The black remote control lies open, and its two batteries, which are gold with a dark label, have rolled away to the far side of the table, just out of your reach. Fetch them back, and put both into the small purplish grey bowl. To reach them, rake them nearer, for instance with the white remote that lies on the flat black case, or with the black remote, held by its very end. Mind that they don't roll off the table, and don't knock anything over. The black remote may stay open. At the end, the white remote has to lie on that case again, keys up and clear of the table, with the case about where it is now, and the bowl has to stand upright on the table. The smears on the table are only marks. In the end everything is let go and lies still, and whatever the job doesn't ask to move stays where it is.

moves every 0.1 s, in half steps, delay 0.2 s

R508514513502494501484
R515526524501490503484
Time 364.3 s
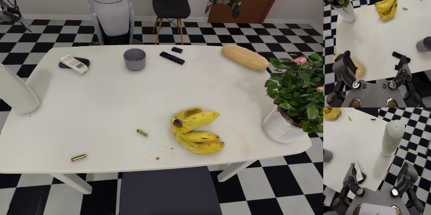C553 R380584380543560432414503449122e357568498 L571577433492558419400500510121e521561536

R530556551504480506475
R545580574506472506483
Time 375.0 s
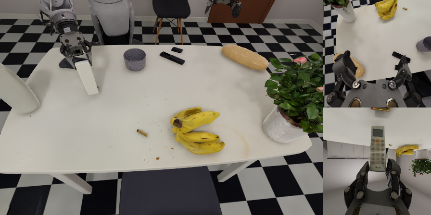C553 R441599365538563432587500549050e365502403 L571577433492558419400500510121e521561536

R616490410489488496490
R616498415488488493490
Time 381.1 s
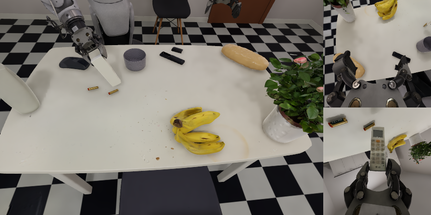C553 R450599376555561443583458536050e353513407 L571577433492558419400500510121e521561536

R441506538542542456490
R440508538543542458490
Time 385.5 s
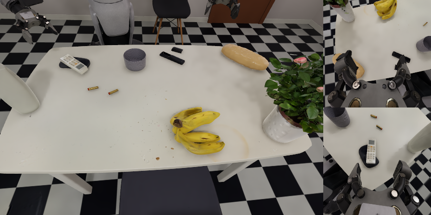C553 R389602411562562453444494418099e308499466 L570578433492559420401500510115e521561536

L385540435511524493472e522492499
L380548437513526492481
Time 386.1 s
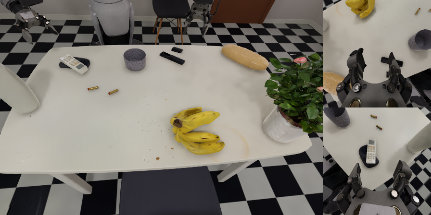C553 R389602411562562453444494418099e308499466 L539591415480570432406505533061e523563529

L382544434512526491493
L380542431511526493500
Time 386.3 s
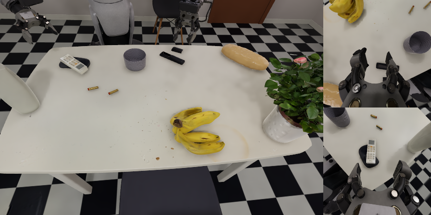C553 R389602411562562453444494418099e308499466 L526596408476574438409505542047e524565522

L378542432513526494500
L380540431513524492500
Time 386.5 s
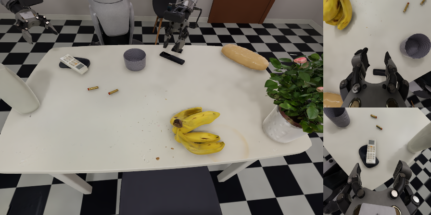C553 R389602411562562453444494418099e308499466 L515600402473578443414506550044e524566514

L378540430513524494500e476498391
L380540431513526494500e472488390
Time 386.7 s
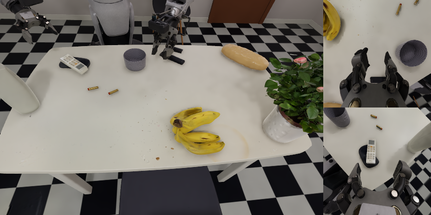C553 R389602411562562453444494418099e308499466 L503605395470581450418505558044e521567503

L385542430512526491500
L382542432512526491500
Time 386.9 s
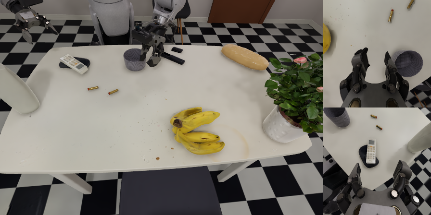C553 R389602411562562453444494418099e308499466 L491610388468584457424504564044e518567493

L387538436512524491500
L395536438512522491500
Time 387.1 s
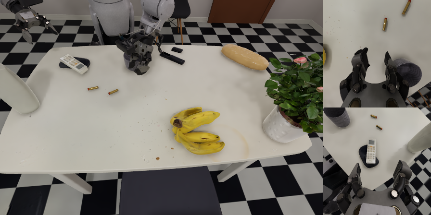C553 R389602411562562453444494418099e308499466 L479615381467587464430503571044e513565481

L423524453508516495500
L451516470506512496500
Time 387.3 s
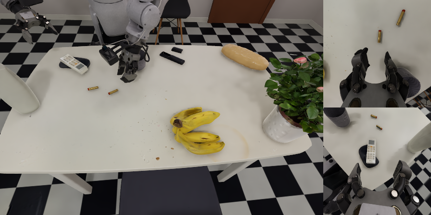C553 R389602411562562453444494418099e308499466 L468619375467589470436502577044e507561470

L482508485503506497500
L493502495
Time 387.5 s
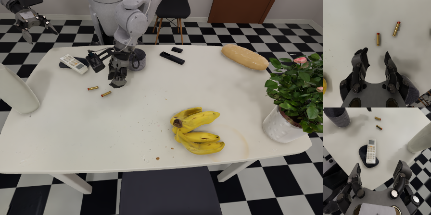C553 R389602411562562453444494418099e308499466 L460621371466591475441500580044e502557462

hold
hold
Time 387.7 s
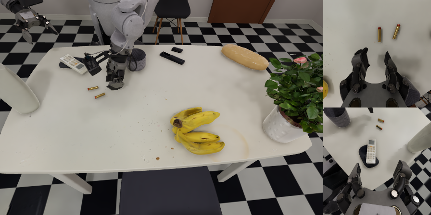C553 R389602411562562453444494418099e308499466 L459622370467591476442500581044e500555460

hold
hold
